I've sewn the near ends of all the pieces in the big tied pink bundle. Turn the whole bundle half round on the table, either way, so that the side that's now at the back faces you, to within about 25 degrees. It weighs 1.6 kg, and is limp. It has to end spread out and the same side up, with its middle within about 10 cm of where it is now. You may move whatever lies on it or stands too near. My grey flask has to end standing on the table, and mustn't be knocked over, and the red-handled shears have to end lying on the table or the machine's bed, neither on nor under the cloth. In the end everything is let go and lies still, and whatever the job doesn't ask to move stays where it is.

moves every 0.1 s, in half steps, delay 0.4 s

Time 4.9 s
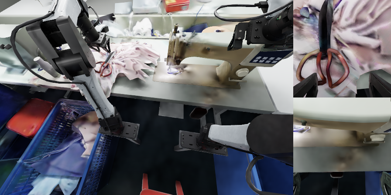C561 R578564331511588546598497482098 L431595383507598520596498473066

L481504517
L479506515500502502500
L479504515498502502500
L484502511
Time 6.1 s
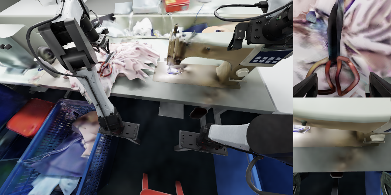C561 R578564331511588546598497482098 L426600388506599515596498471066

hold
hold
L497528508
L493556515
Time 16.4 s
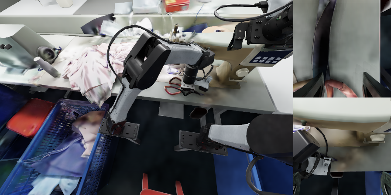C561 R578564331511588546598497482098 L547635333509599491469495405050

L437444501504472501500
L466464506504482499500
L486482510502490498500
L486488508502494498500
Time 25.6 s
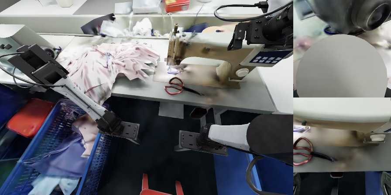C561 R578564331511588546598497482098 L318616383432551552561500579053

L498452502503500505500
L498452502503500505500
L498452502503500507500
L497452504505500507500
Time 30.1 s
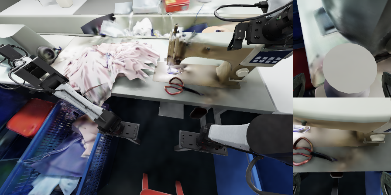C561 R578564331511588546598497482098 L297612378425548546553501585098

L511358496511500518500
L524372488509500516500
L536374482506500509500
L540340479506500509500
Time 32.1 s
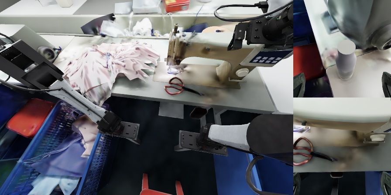C561 R578564331511588546598497482098 L312591367426550546553501585098

L500514502
L500514502
L500514502
R469506501500490500493 L519514509494506497492
R439510501500480500493 L536514516491510496492
R391520499500466502484 L557512524487516494485
R362520498504458501487 L577504536483522495489
R346524495504454503482 L594484543482528499480
R346526495502456502487 L603466547482532501485
R350532500500458502481 L608462546482534501478
R351534504500458500487 L607468547482534501485
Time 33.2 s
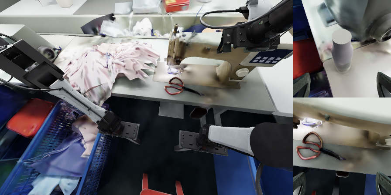C561 R565567332502588547600498499083 L316596369431556545555502583082

R354540509500462500481 L608478546482534499478
R355548515498466498486 L608482546480534498485
R356554521496472497479 L606482543480534498479
R357556525496476497485 L604476545482534501485
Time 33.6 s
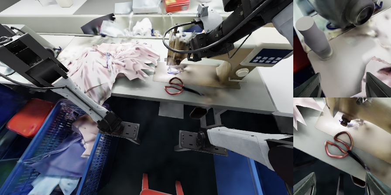C561 R537571332485587547595499531058 L332595377440564548567507574054

R359558530498476498479 L586462542487530504483
R358550536502476498486 L572450539493528507490
R374536535504478501487 L555448532497522508492
R389522533506480503493 L550456527497520506500
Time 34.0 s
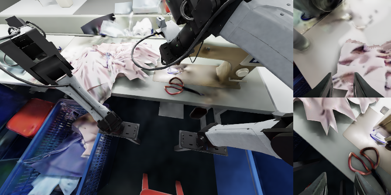C561 R513576335474586544586500551035 L348597383452573548578511562028

R419510524506486503491 L541458523499516506492
R434502519506488503495 L535464522499514506494
R459494511506490503500 L522470514501510506500
R474490508506494503500 L510474510501508506500
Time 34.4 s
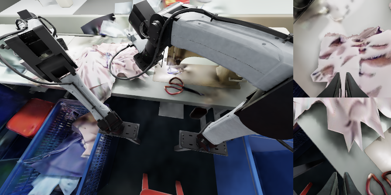C561 R487589340468587537576500565008 L362598389462580547587513548008

R485488505506494501500 L505478505501506506500
R487486506506496501500 L503478505503504507500
R487486506506496503500 L503480505503504505500
R487488504504496503500 L503480505503504505500
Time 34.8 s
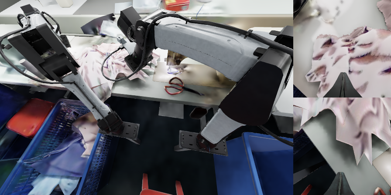C561 R479591342467587536573500568000 L367595392465581547589514543000

R489492502 L503482505503504505500
R493496503 L503482505
L502482502
L500482502
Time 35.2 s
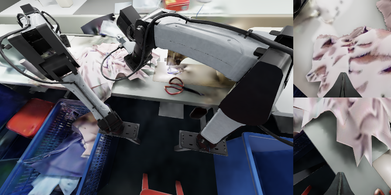C561 R478591343466586537573500569000 L367595392465581547589514542000

L498484500
L498490500
L498496500
hold
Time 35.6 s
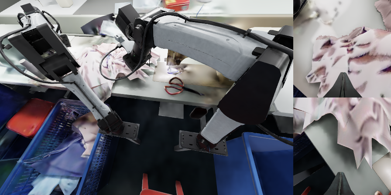C561 R477590343465586537572499570000 L368594393465580548590515541000

hold
hold
R477512502500494498500 L488512524507494497500
R453522504498488498500 L477522551515490497500
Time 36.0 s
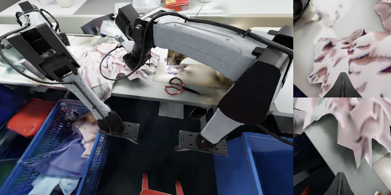C561 R477590343465586537572499570000 L368593393464579549590516541000

R416542505495478495500 L462546591526482490500
R391554507493470495500 L455594614528476481500
R383568506491468494500 L466630614529482462500
R388578502489468494500 L476638599531490451500
R412580503492478497500 L491618574532500447500
R435578503494488499500 L500596555529506448500
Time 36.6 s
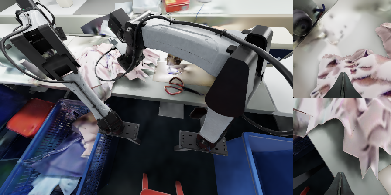C561 R470592345464586535568498573000 L363586400458570557588516546000

R459558503496494501500 L502580533522506455500
R469542503 L497572520517506462500
R482520501 L498566510507504471500
R489508496 L499562504502502478500
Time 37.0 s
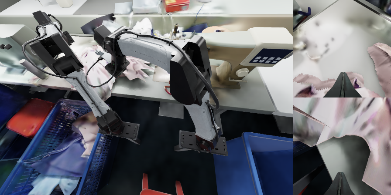C561 R450607348463589526556499583000 L358601419466563569586491550000

R493502495 L498556500499500484500
R495502493 L494556497497498485500
R495502493 L495560493494498487500
R495502493 L493560493494498487500
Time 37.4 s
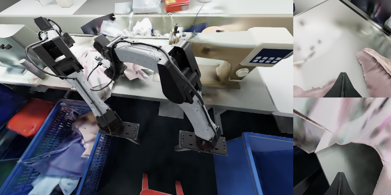C561 R446614349463589525555499584000 L358604423476559577586476545000

R497504493 L493554493494498489500
R499504496 L495542493495498493500
R499502496 L499522496
R500502498 L502508498
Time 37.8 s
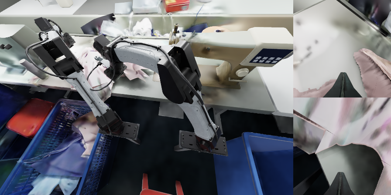C561 R446614349462589525555500584000 L359605424478559578585473545000

L505506497
L504506499
L502502498
L502496500
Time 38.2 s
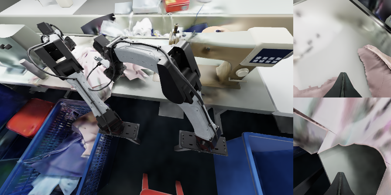C561 R445614348461589524554501584000 L357610423479560577584470546000

L502496500
L502496500
L502492502
L500492500
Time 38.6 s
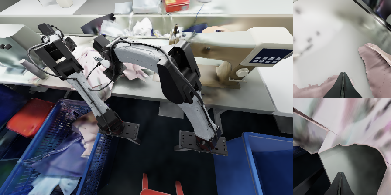C561 R445614348461589524554501584000 L358612423480561576584470546000

L500492502
R502520500498502500500 L511498516499492506500
R502536502496504501500 L523504530496482511500
R502566500492506501500 L538516549492468521500
R506588499486508500500 L555524567489458527500
R511596498484510497500 L548536559488458524500
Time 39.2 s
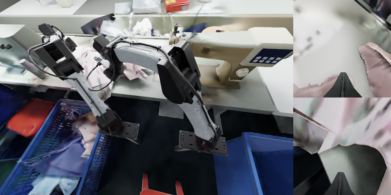C561 R445614348461589524554501584000 L358612423480561576584470546000

R513592498484510499500 L527558543486458522500
R510578500486510500500 L496572524487466514500
R512566502488508500500 L477576506488474508500
R536546513489512496500 L495572503489486502500
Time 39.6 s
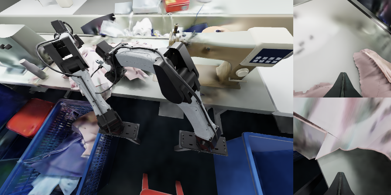C561 R443620349459588524555503583000 L364612430468560574581478554000

R563528523487514494500 L517564505488494500500
R580512541489520492500 L508570477481494495500
R587500548491522492500 L495580450473490489500
R589494557495524493500 L485586424468488486500
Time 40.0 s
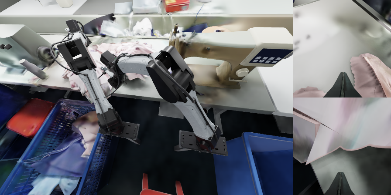C561 R442632348459589520557508581000 L368617437452558566574486565000

R601488573499528492500 L481588403462484483500
R601480585505530495500 L474588386460482483500
R589476585509528495500 L469588375459480480500
R586472599514530499500 L475586368455480480500
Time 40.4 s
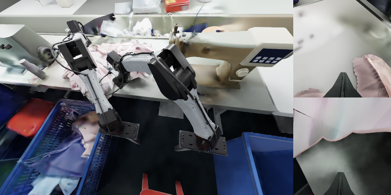C561 R449636350462591515561513578000 L367618436450559563572488568000

R584472608516530499500 L479586364453480479500
R577472615520530502500 L486582363453480479500
R567472615522528502500 L492578364453482479500
R549472592520522502500 L496566398462486485500
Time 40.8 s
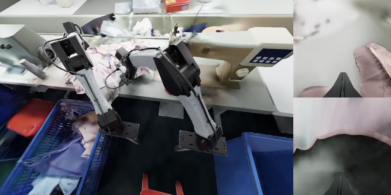C561 R459638356465593513568515571000 L365621425451569554568491573000

R531476568518516499500 L500556431471492491500
R520480548514510499500 L504546456480496497500
R515482541513510498500 L508542467482498497500
R515482541513510498500 L508542467483498495500
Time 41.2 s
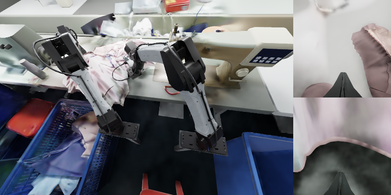C561 R468637367466592520575514564000 L363626408455581538561497579000

R515484541513510498500 L508540467483498495500
R516486535513508498500 L508540467483498495500
R513488529510506500500 L507540471485498495500
R509490520506504499500 L507538473485498495500
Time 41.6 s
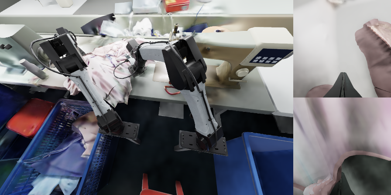C561 R469636370466591522577513563000 L362627405455582534559499581000

R503492507 L506534477487498496500
R498492502 L505530483491500496500
R496492499 L506528487491500496500
R496492499 L506526487492500497500
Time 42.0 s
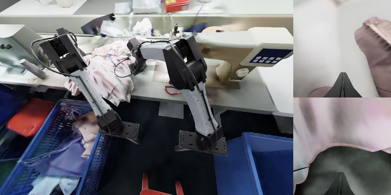C561 R471635374468591528579510561000 L362628404454583532559501581000

R496494499 L506526489492500497500
R496494499 L506526487492500497500
R496494499 L506526489492500497500
R496494499 L506526489492500497500
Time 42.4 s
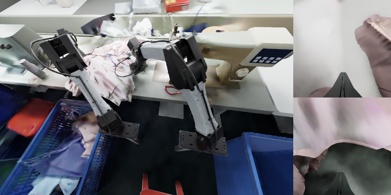C561 R472635375469591528579509560000 L362629403454584530558502581000

R496494499 L506526489492500497500
R496496499 L506526489492500497500
R496496499 L506526489492500497500
R496496499 L506526489492500497500
R496496499 L506524489492500497500
R496496499 L506526489492500497500
R496496497 L506526489492500497500
R498496500 L506526489492500497500
L506526489492500497500
L506526489492500497500
R495498530507502505500 L516528468485502491500
R491498559514506511500 L523530449478502486500
R488502581520508514500 L531530428471502481500
R480502588524508516500 L538528423469504478500
R475502571522504516500 L540520426470506476500
